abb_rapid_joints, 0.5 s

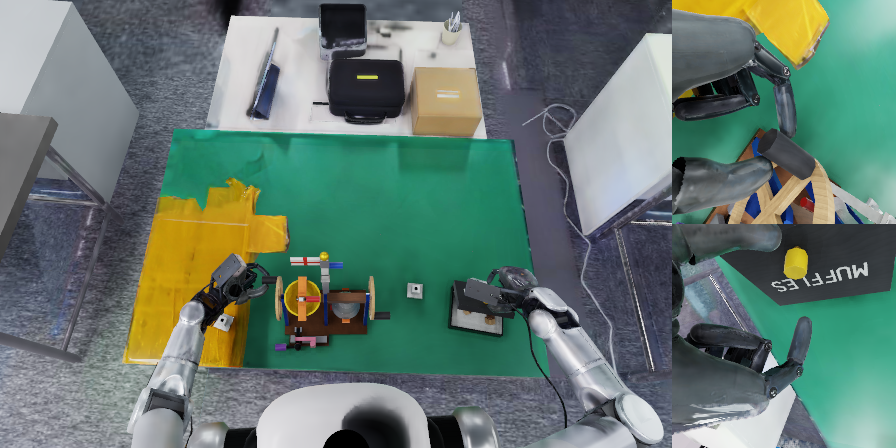R joints -27 -63 40 -91 0 20 18, 407 -416 147, -3 20 -98, 99 -11 -5, 56, tips 82 124 76, 42 145 147, 26 99 68, 2 107 71, -20 113 68. L joints -26 20 -23 -62 20 -28 3, 452 183 145, -4 -98 -21, -100 2 9, 20, tips 48 -127 84, 7 -126 145, -8 -97 68, -29 -99 69, -49 -98 67. Camera 79 14 1326, 41 -2 -91, -3 -100 1
T_ROB_R: MoveAbsJ [-27.2,-62.9,40.5,-90.7,-0.4,19.7,17.9], vmax, fine, tool0;
T_ROB_R: g_MoveTo 55.6;
T_ROB_R: Set_thumb [82.2,123.9,75.7];
T_ROB_R: Set_index [41.5,144.7,147.2];
T_ROB_R: Set_middle [25.9,99.3,68.4];
T_ROB_R: Set_ring [1.6,106.7,71.3];
T_ROB_R: Set_little [-20.4,113.0,67.6];
T_ROB_L: MoveAbsJ [-25.9,19.6,-22.7,-61.5,19.6,-28.5,2.9], vmax, fine, tool0;
T_ROB_L: g_MoveTo 19.9;
T_ROB_L: Set_thumb [47.8,-126.5,83.7];
T_ROB_L: Set_index [6.6,-126.5,144.8];
T_ROB_L: Set_middle [-8.4,-96.7,67.9];
T_ROB_L: Set_ring [-29.4,-99.5,69.5];
T_ROB_L: Set_little [-49.3,-97.6,67.4];

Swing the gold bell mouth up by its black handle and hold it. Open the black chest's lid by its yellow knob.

T_ROB_R: MoveAbsJ [0.4,-58.3,41.6,-101.9,43.9,-32.4,39.1], vmax, fine, tool0;
T_ROB_R: g_MoveTo 61.0;
T_ROB_R: Set_thumb [81.8,124.2,75.5];
T_ROB_R: Set_index [41.5,144.3,147.1];
T_ROB_L: g_MoveTo 0.0;
T_ROB_L: Set_index [6.6,-126.2,144.6];
